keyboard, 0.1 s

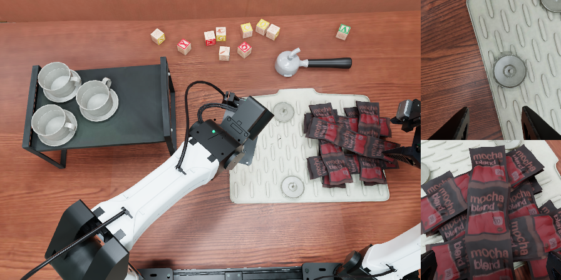R 398 757 286, -59 77 24, 39 1 92, 83. L 29 744 276, 10 91 41, 97 1 -26, 39. Camera 895, -3 94 35, 100 3 0

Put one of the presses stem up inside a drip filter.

R> x1 L> d5 f7 e1 x1
